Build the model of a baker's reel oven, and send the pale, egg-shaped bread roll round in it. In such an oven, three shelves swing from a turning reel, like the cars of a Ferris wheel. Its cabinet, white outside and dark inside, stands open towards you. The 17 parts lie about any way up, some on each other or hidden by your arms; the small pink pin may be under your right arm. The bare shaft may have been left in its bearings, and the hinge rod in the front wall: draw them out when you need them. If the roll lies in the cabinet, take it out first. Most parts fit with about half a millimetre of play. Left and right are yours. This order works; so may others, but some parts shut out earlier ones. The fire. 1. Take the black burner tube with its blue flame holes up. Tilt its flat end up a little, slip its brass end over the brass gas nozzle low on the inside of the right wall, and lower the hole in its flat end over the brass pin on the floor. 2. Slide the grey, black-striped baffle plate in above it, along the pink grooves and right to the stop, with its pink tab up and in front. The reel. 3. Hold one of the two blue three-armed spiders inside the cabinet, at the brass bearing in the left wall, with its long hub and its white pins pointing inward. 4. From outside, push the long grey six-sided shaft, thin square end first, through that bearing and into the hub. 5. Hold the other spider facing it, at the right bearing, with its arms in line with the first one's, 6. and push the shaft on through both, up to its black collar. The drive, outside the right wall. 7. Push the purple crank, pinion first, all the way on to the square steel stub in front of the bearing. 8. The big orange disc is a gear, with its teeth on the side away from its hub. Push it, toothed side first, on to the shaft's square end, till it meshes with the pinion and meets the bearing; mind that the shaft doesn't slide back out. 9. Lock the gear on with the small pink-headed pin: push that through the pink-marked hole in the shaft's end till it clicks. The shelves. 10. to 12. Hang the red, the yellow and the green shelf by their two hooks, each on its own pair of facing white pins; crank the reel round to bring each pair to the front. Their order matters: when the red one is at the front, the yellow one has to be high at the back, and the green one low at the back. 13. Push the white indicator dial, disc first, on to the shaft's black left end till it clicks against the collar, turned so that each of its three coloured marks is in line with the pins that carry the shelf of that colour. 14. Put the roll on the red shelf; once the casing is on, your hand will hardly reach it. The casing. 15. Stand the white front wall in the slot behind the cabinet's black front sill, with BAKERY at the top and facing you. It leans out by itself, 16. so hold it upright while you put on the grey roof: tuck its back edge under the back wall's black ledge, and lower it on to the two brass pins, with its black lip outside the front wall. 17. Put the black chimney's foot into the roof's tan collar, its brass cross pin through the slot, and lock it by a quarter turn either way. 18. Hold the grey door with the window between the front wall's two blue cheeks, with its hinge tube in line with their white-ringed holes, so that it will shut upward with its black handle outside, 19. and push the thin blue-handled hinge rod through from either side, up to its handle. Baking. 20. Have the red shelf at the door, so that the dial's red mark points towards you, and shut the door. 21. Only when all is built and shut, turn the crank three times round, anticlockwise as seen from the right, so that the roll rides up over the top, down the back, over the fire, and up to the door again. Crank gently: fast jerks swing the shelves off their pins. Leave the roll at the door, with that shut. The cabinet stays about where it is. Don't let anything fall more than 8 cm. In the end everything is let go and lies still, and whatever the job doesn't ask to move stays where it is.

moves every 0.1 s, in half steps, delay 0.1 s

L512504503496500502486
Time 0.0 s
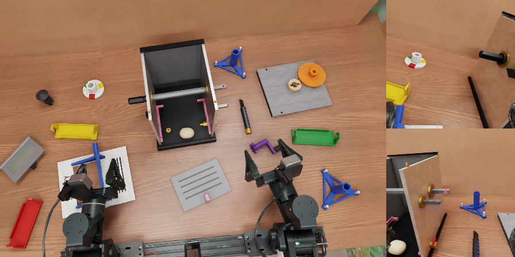C570 R543685302466500594594508533092 L433692291496511599595470507093

L522508506494500502486
L541520513486500505494
L551522518481494509500
L531516514485490507500
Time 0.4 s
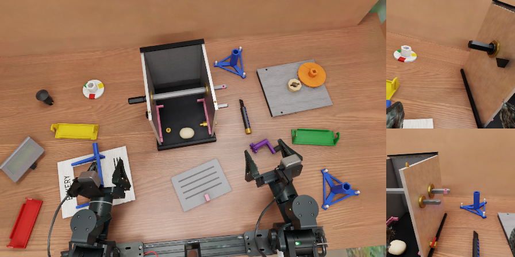C570 R543685302466500594594508533092 L441695292503517599596472502080

L523508516487482507500
L530494522491482507500
L552502524485488509500
L527488520494484506500
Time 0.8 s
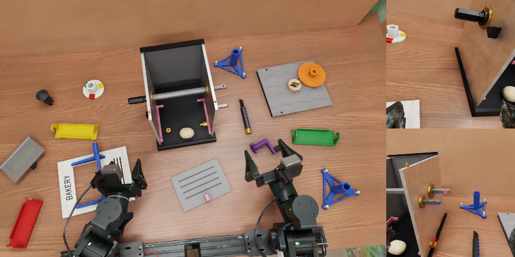C570 R543685302466500594594508533092 L451703294503530595598479503080

L530480524496484502500
L546482529496488502500
L568490533490492501500
L546486525496492500500
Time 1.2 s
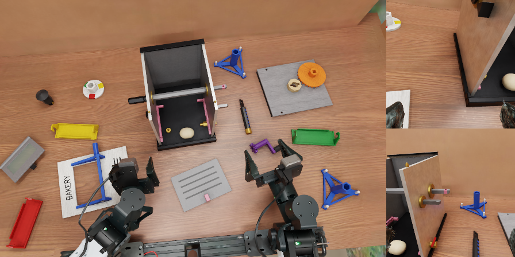C570 R543685302466500594594508533092 L458707296499540592599486507080

L550484528496492498500
L560490528492492499500
L580498534488494501500
L556494526494494500500
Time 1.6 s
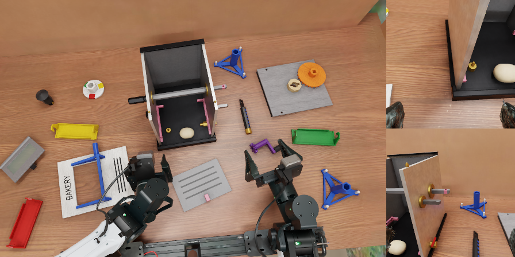C570 R543685302466500594594508533092 L468710299497549587599492508080

L558490528496494498500
L566496529492496499500
L584506532488498501500
L562496527494496498500
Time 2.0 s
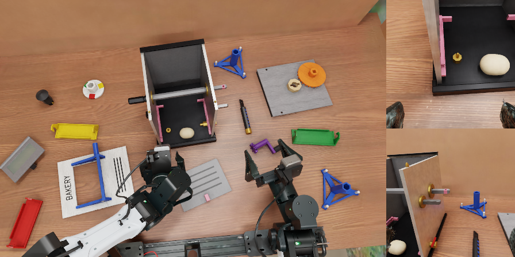C570 R543685302466500594594508533092 L477714302494557582600497509080

L558500528496496498500
L554504532494498498500
L558510532494500500500
L550506526494500500500
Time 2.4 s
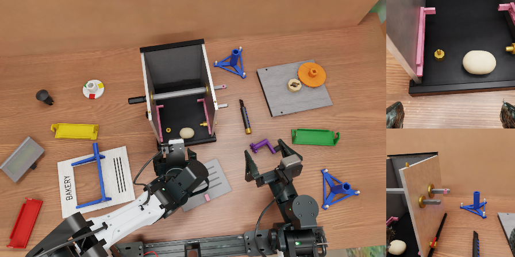C570 R543685302466500594594508533092 L485717306492562578599500510080

L542504525
L538504527498500496500
L532504524
L528502524500502496500
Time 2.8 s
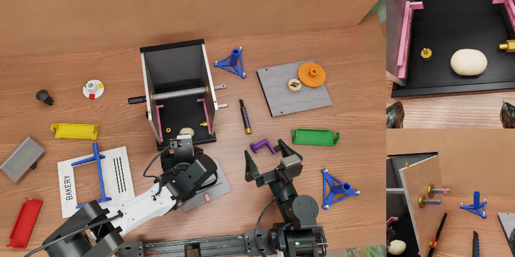C570 R543685302466500594594508533092 L489719309491565576599502510080

L524500524500500496500
L524496524
L520496526
L516498527
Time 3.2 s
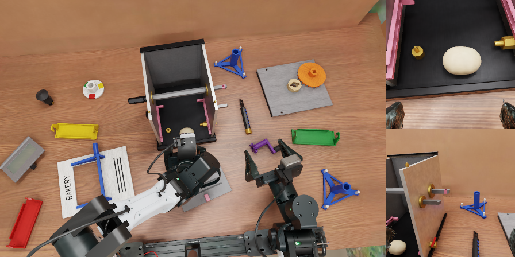C570 R543685302466500594594508533092 L491721310492566575600502509080

L512500529
L512496525
L513492521
L513488519
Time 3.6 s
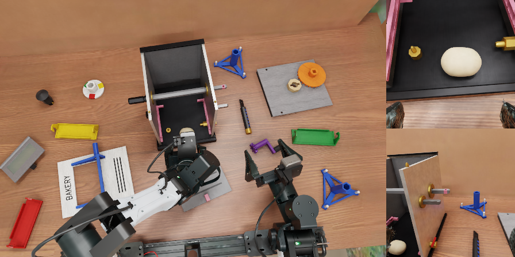C570 R543685302466500594594508533092 L491723311492566574600501510080

L513488519
L513488519
L513488519
L513488519
L509492517
L503496510
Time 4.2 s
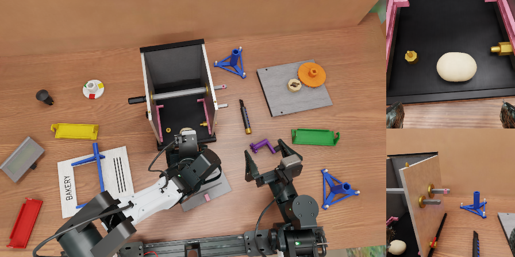C570 R543685302466500594594508533092 L492722312493566575600500510080

L502500504
hold
hold
hold
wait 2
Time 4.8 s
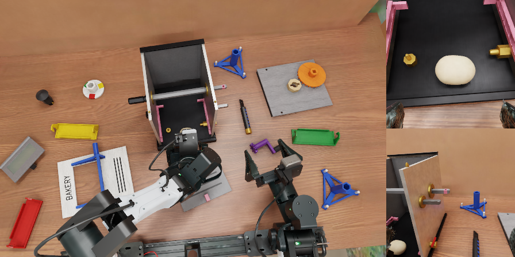C570 R543685302466500594594508533092 L493722313493565575600500509080

hold
hold
L500502506
L499506510
L497514520500502500500
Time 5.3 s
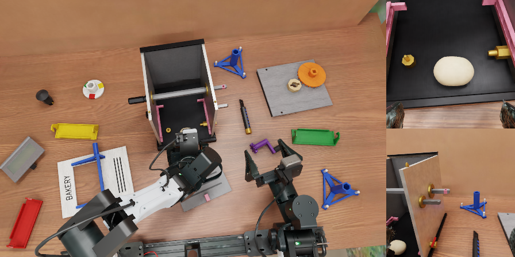C570 R543685302466500594594508533092 L493722314493565576600500509080

L496522526
L496530532500506502500
L498534532500506504500
L499526520498506504500
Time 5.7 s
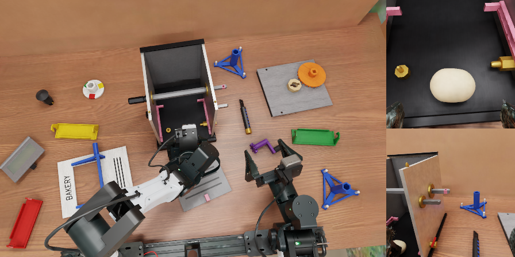C570 R543685302466500594594508533092 L493725319494563577600498509080

L499524518496506504500
L503518520
L501516518
L501516512
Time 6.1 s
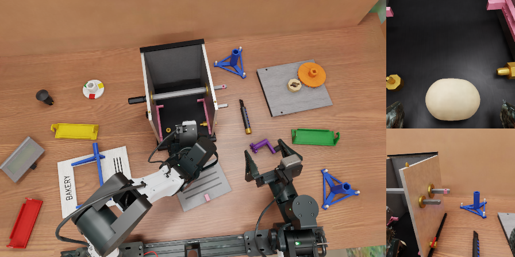C570 R543685302466500594594508533092 L492728323494564577600500508080

L501514512
L501512512
L499514512
L499514512
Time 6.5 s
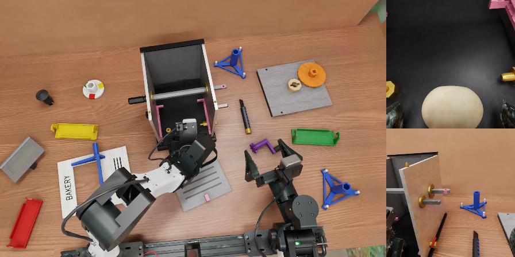C570 R543685302466500594594508533092 L492730325494564577600500507080

L501512508
L500508504
L502506502
L502504502
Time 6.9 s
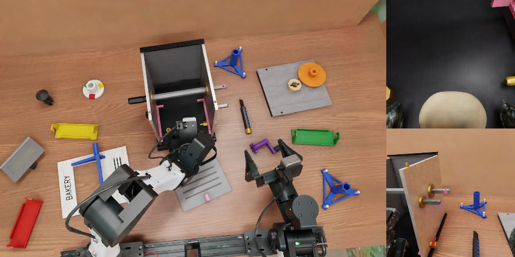C570 R543685302466500594594508533092 L492732327494564577600500507080

L500506502
L500504500
L500504500
hold
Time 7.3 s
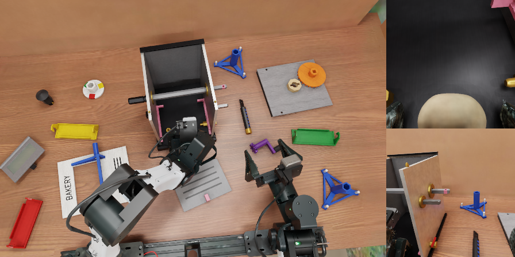C570 R543685302466500594594508533092 L492732327495564577600500507080

hold
L500504498
L500504498
L500504498
L498504498
L498504498
L498504498
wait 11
L498502498500500500495
L498502498500500500495
L498502498500500502494
L496504498500500502494
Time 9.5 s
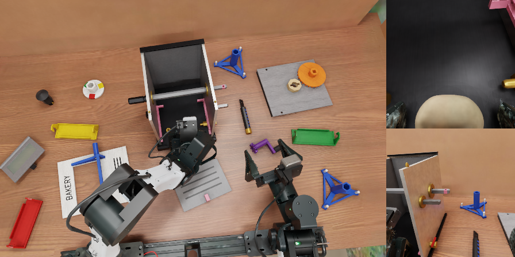C570 R543685302466500594594508533092 L493732327496564577600499506074

L496504498500500502494
L496504498500500502494
L496504496500500502494
L496504496500500502494
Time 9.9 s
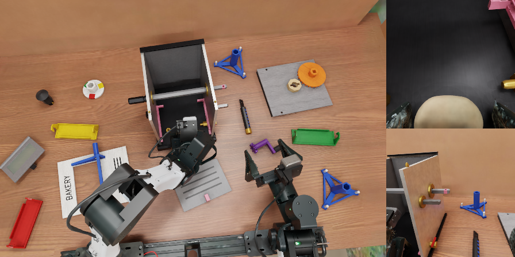C570 R543685302466500594594508533092 L493732328496564577600499506065

L494504496498500502494
L494504496498500502494
L494504496498500502494
L496504494498500502494
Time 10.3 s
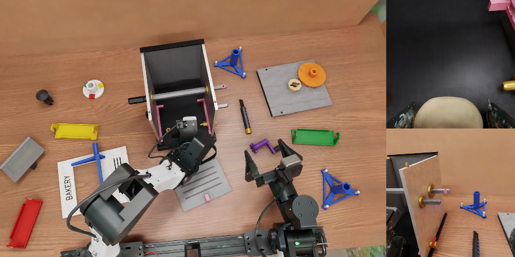C570 R543685302466500594594508533092 L493732328496563577600499507056

L496504494498500502494
L496504494498500502494
L496504494498500502494
L496504494498500502494
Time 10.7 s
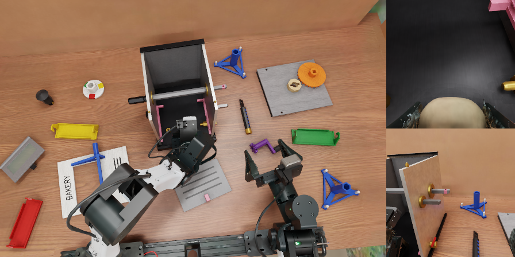C570 R543685302466500594594508533092 L493732328496563577600499507049

L496504494498500502494
L496504494498500502494
L496504494498500502495
L496504496498500502507
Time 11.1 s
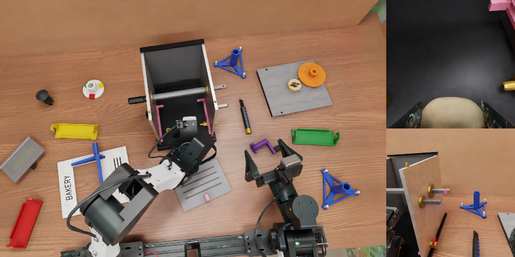C570 R543685302466500594594508533092 L493732328496564577600499507047

L496504496
L496504496
L496504496
L496504496
L496504496
L498502496
L498502496
hold
L498496498
L498490498
L500476496
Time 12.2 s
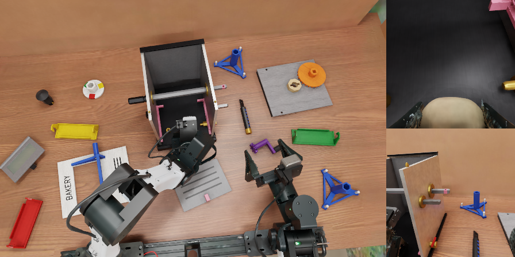C570 R543685302466500594594508533092 L493732328495564577600499507047

L502462496
L507450492
L515438491509500493500
L521428485513500491500
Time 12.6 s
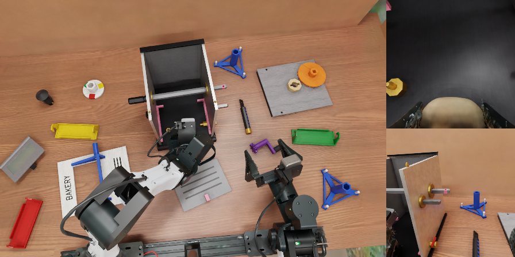C570 R543685302466500594594508533092 L490731324492568573600505506047

L526428474513500489500
L521430461513498489500
L513434457513496489500
L491438453511494491500
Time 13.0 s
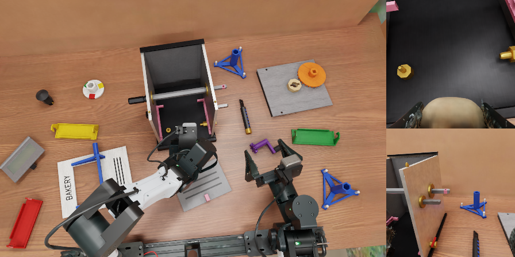C570 R543685302466500594594508533092 L491726317493569572600506504047

L471442452511494493500
L478450472511494491500
L469456484511494491500
L455462485511496491500
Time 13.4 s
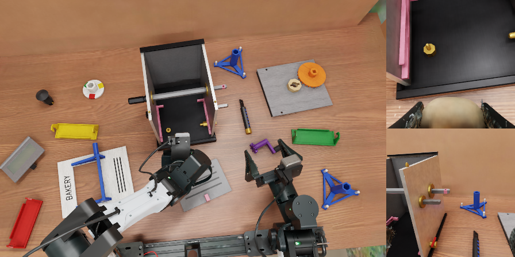C570 R543685302466500594594508533092 L486722309492569572600506504047

L441464482509496491500
L436462491509498487500
L436462495511500485500
L436464497511504485500
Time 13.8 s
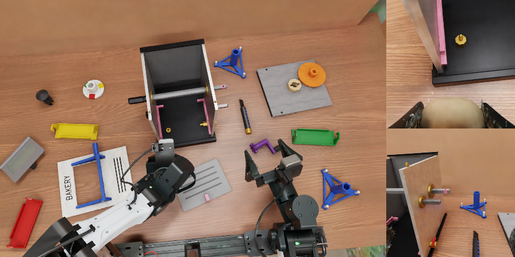C570 R543685302466500594594508533092 L473720304492569572600504508047

L437462505513508485500
L439462514515510485500
L455466515515512489500
L463472535513516493500
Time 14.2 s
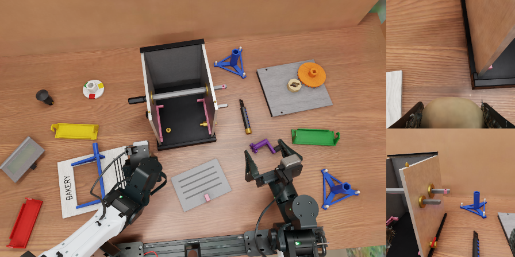C570 R543685302466500594594508533092 L459717302494567574599497511047

L468476556510518497500
L480478551508516499500
L492488560506518502500
L494482580508518501500
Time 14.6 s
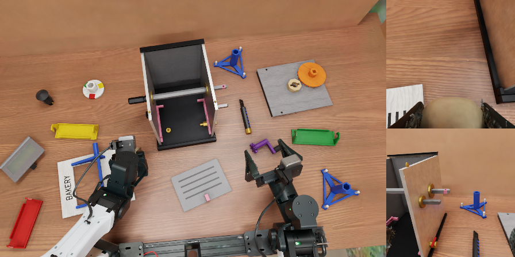C570 R543685302466500594594508533092 L450718307496566575600496508047

L489478597508516503500
L486470607512516501500
L484472609516516501500
L483478601514514501500
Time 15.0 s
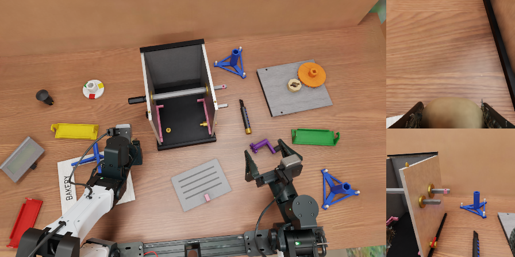C570 R543685302466500594594508533092 L445722317497569572600498506047

L481490593514514503500
L481492589516514503500
L489486573516512501500
L496492558514510501500
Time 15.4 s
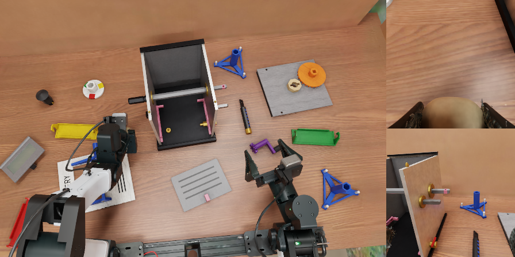C570 R543685302466500594594508533092 L440727327499570572600499502047

L502492552516508499500
L503488548516506499500
L503490542514506499500
L503488540516504499500
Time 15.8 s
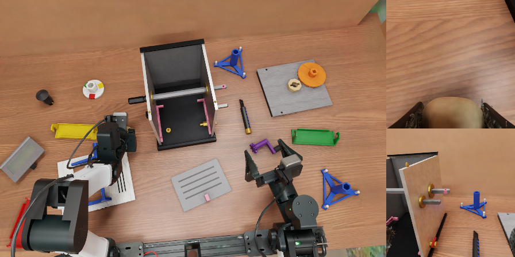C570 R543685302466500594594508533092 L439732329500569572600500500047

L503488536514504499500
L504490532512504499500
L502490530512504499500
L502490528512504499500
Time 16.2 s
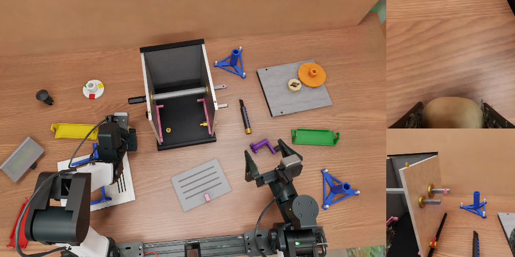C570 R543685302466500594594508533092 L439734330501568573600500499047

L502492526512502499500
L502498522510502501500
L503500518506502500500
L503502514
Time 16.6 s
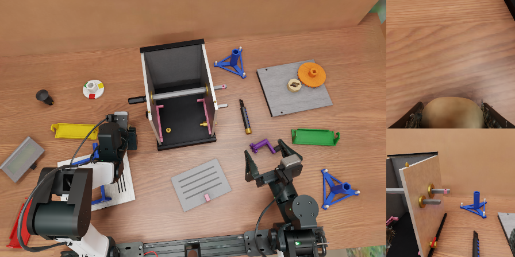C570 R543685302466500594594508533092 L439734332501566575600499499047

L503500514
L503500514
L503500514
L503500514
L503500514
L501500512
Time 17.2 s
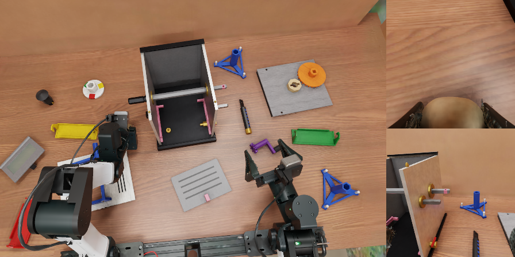C570 R543685302466500594594508533092 L439734333501565576600499499047

L501500512
L503500512
L503500512
L501500512
L503500512
L503500512
L501500512
L503500518504504500500
L502502524506504500500
L502502524504506500500
L503502518
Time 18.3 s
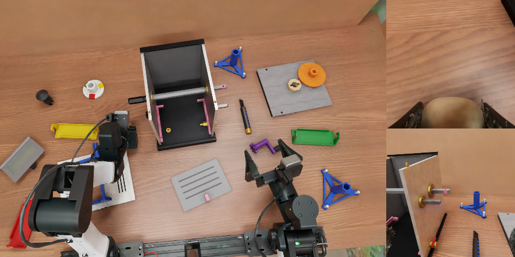C570 R543685302466500594594508533092 L440734334501564577600500499047

L503502512
L501502510
L501502510
L501502510
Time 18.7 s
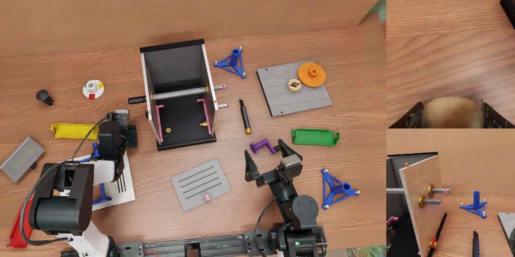C570 R543685302466500594594508533092 L440734335502564577600500498047

L501502510
L501502510
L501502508
L502502506
L502502506
L502502506
L502502506
L502502506
L502502506
L502502506
R500502504496500500460 L502502506500500498524
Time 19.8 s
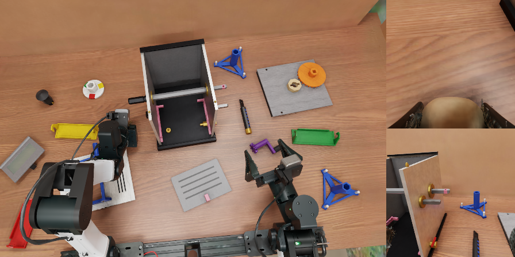C570 R543685302466500594594508533092 L440734335502564577600500497047

R501506508492500497460 L502502504500500498523
R503510518480498497477 L501496508502500498512
R502504524476498494495 L501486510
R500496532471496492500 L501486510
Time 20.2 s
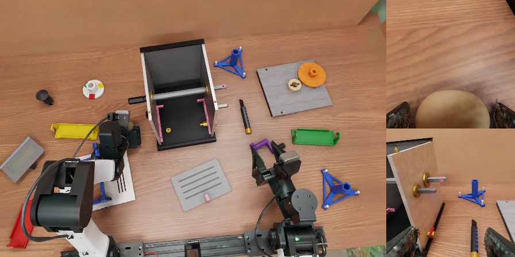C570 R544690304468512594594511531050 L440736334502565576600500497069

R497492538469494490500 L501486510
R499498542465494489500 L502482506
R499502542463492489500 L502478502
R501502542465492487500 L503466492
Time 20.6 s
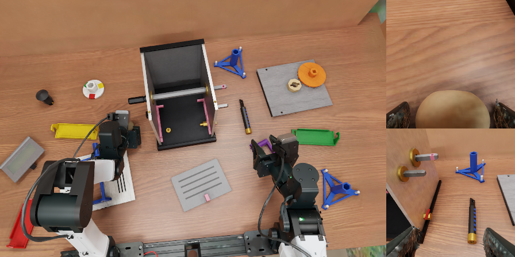C570 R545695310468536587595515528049 L439736334502565576600500497070

R501498544467492488500 L501454482
R501498546467492488500 L500436470506500498500
R503498548467492490500 L500420470510500499500
R503498548467492490500 L502404468518502497500
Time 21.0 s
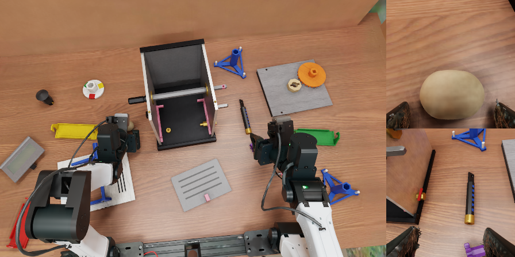C570 R545701316468562572595519526049 L439734329502568573600500497070

R504496550469492490500 L503400464520506497500
R503490540483494491500 L502422472516506497500
R503492536487494491500 L502422474520510497500
R506494534483496491500 L504420468522512500500
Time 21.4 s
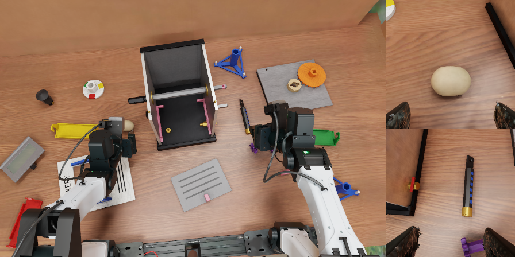C570 R546704321469577556595521524049 L439722323504564577600499496070

R505498538479496490500 L507414460522516500500
R505500540479496490500 L509404463526518498500
R505500540479496490500 L509406459528520498500
R505500540479494490500 L513406457528522498500
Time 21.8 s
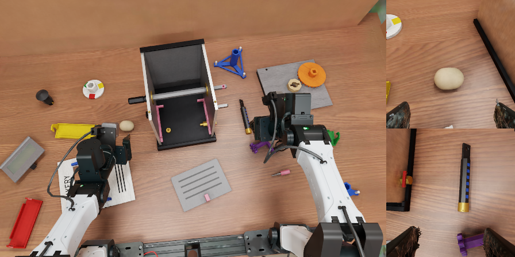C570 R547706325471586542595522521049 L439710316509557581599498490070

R504496532489494491500 L514430469522518500500
R502496532488494493500 L514430469522518500500
R500500530482494493500 L513430461520520499500
R501504538478494492500 L511414455526522498500
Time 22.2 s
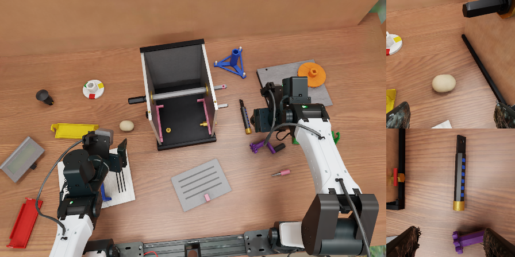C570 R548708328474592529596521518049 L440700310516550585598498483070

R500502530486494493500 L514426471524518500500
R498502530486494493500 L518424471524520500500
R498502530482494493500 L517418463524522500500
R497508538476492492500 L513396459532522500500
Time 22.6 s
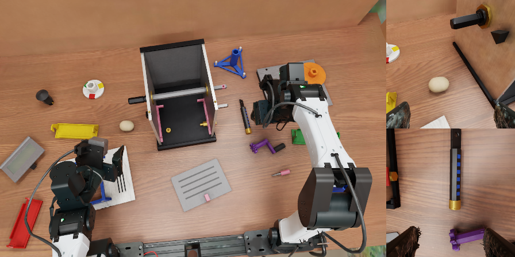C570 R549709332476596516596521516049 L440693303523545586597497476070

R498506530484492493500 L516400475532520502500
R496512530488492493500 L518402477530520502500
R494512524488492493500 L516410475526520502500
R492518525486494495500 L514412473528518502500
